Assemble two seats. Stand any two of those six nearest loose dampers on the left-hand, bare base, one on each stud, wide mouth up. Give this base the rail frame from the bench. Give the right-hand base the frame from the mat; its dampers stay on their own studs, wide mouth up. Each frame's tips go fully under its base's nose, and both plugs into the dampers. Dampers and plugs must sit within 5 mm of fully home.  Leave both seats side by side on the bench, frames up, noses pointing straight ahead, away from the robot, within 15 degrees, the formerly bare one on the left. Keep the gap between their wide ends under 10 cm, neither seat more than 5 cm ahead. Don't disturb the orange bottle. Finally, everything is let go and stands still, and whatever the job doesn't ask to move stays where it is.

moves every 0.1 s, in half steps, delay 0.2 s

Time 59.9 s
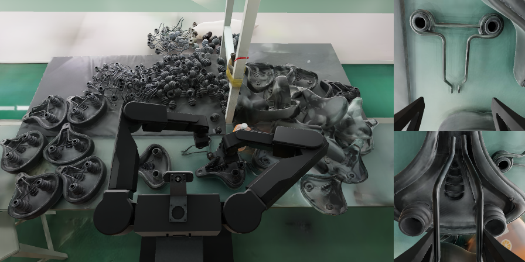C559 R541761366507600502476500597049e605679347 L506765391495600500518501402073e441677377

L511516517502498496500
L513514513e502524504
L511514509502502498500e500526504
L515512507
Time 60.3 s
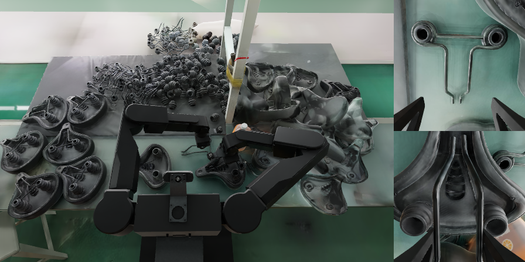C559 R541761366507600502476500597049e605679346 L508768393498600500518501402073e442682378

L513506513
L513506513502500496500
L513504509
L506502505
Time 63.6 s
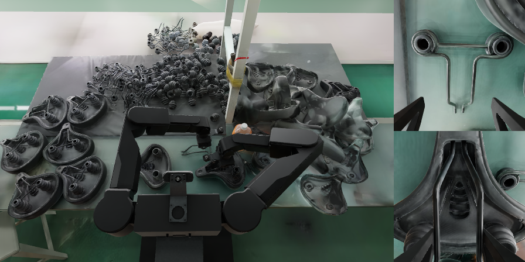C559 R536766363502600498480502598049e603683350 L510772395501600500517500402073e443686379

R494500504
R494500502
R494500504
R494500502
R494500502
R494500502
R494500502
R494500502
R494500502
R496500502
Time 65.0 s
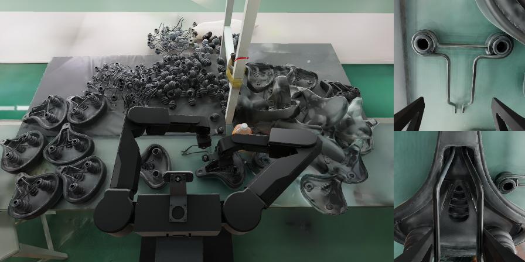C559 R535766363502600498479502598049e602684350 L510772395501600500517500402073e443686379

R500512502
R504516500
R506516501
R508516503
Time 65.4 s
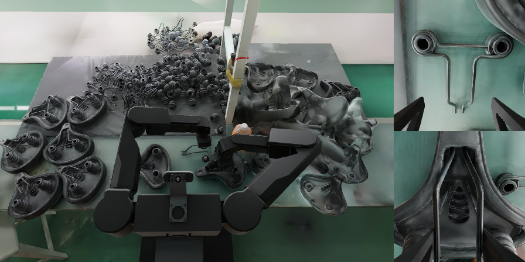C559 R534768363501600498478502598049e602685350 L510772395501600500517500402073e443686379

R510518503
R510520503
R510520503
R508514503
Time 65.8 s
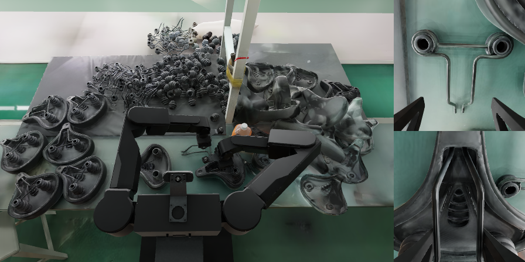C559 R534770363501600499477501597049e602686351 L510772395501600500517500402073e443686379

R508518503
R508522503
R500500500500500500500
R500500500
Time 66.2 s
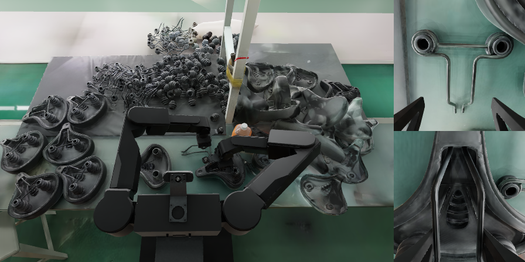C559 R534771363500600500477500597049e602687351 L510772395501600500517500402073e443686379

hold
hold
R502504498498500500529 L500528496500502496500
R502504498498500500529 L499556492497502492500
R502502500500500500521 L493574489496500496500
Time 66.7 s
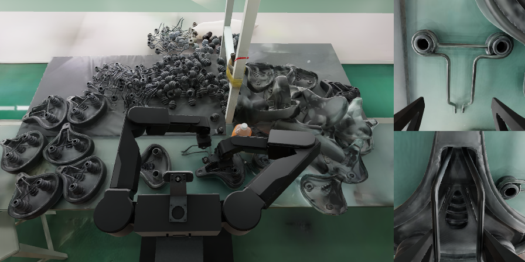C559 R534771363500600500477500597053e602687351 L511772395502600501517501401073e443687379

R502502500500502500505 L487576491496500498500e490568503
R502472500 L486562499e492558501
R502448500 L492552497
R502438502 L494534504
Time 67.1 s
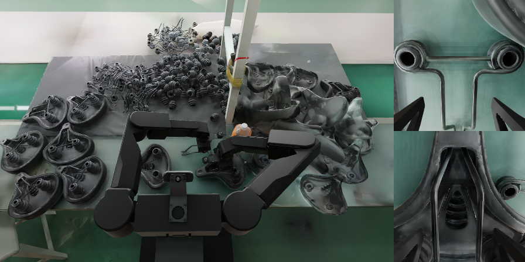C559 R534771363500600499477501597077e602687351 L512783394505600501514500401073e443695379

R501454508 L491520509
R504466502 L490512503
R508468497 L494510497e490520499
R506462503 L494508497e490520499
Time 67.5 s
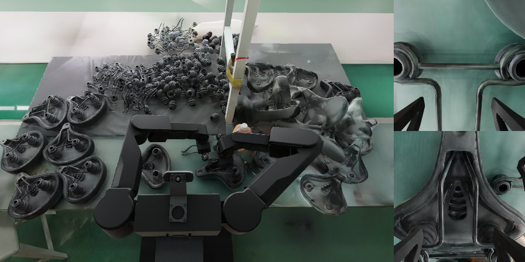C559 R533763363500600498477502597077e603682350 L511788394506600500516499401073e443700379

R506466505 L498508494
R506472501e503472488 L494502500
R506474501e503472490 L492500503
R506476501 L492502503
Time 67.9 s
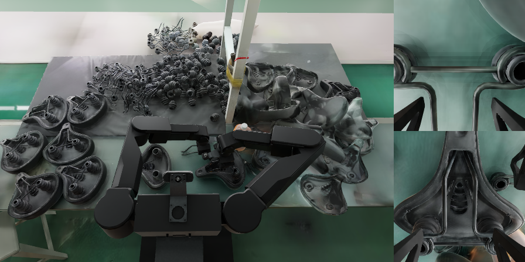C559 R534758363500600498476502597077e603679348 L512789393506600500514499401073e442702379

R506484496 L492502503
R506482496 L492502503
R506484498 L492502503
R506490500 L492502503
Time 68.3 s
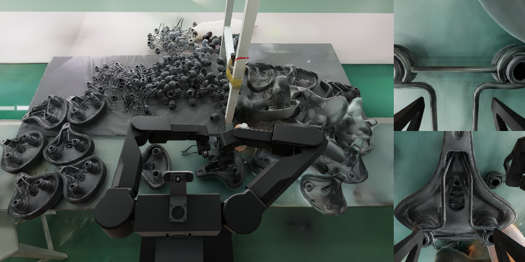C559 R533754363499600499477501597077e603676347 L512789393506600500514499401073e442702379

R506494498 L492502503e490510499
R506494498 L492502503e490510499
R506494498 L494504500
R506498500 L496504500
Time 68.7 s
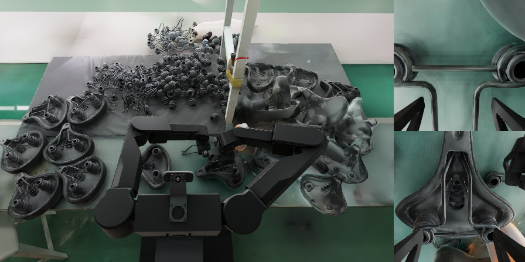C559 R533753363499600499477500597077e603675347 L511789393506600500515499401073e442703379

R506500500 L496502500
L496502500
L496502500
L496502500
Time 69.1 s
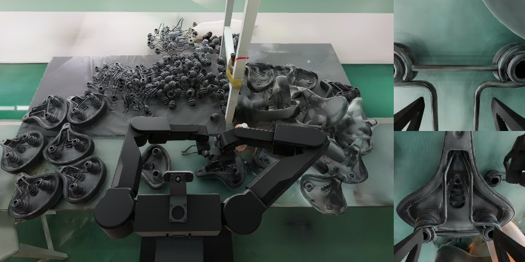C559 R534753363499600500477500597077e604675346 L511789393506600500515499401073e441703379

L496502500
hold
hold
hold
hold
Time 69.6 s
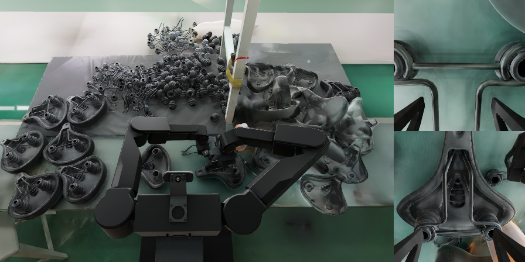C559 R534753363500600499477500597077e604675346 L511789394506600500515499401073e441704379

L500500498500500500460
L500500500500500500460
L502500498500500500470
L502500498500500500482
L502500498500502500483
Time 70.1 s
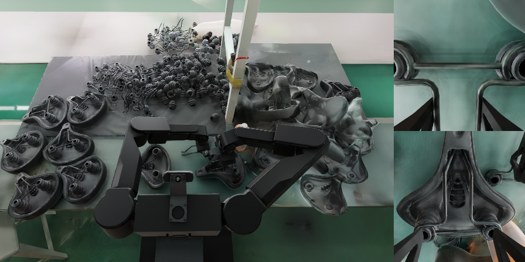C559 R534753363500600499477500597077e604675346 L511789394506600500515499401047e441704379

L502500498500502500483
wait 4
L486486501
L474470502
L464446503
L470420504
L492430499
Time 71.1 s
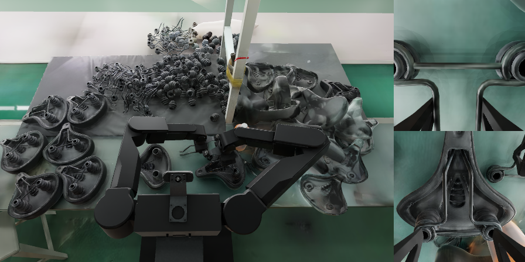C559 R534753363500600499477500597077e604675346 L507788394504600499516498401047e438702379

L495432492
L487432485
L485432491
L479428494503502494490
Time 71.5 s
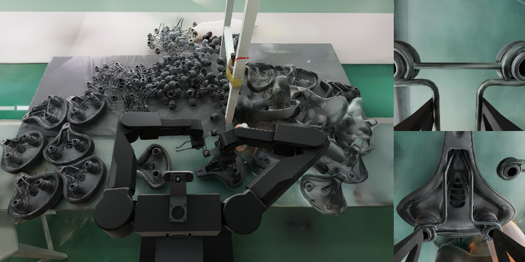C559 R534753363500600499477500597077e604675346 L503777394504600499516498401047e431695379

L472432480501502492490
L472440474499504492490
Re494492502 L468444473501504488490
Re494492502 L463446465501504484490e426462480
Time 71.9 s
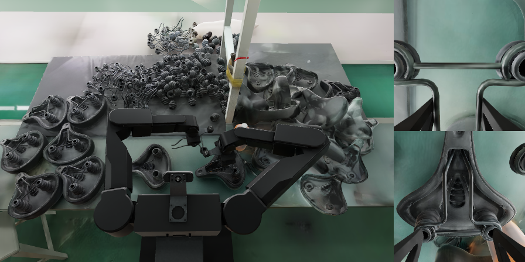C559 R534753363500600499477500597077e604675346 L497766393507600500516499401047e422688378

L452446458501504482490e413464473
L445448460503504482490
L446456454500506480490
R496500498 L446458454501506482490
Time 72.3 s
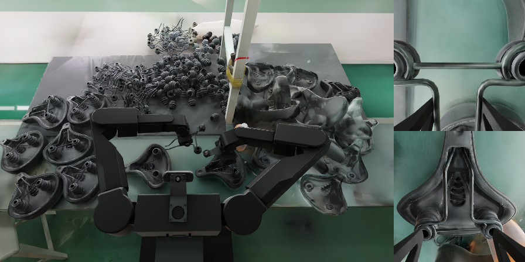C559 R535753363500600499477501597077e604674346 L489757388517598500516497401047e408683374

R469500493 L444462456501504482490
R443498485500500502500 L442466457502504480490
R423496472496494504500 L443472461503504482490
R427508470496492504500 L441480461501504484490
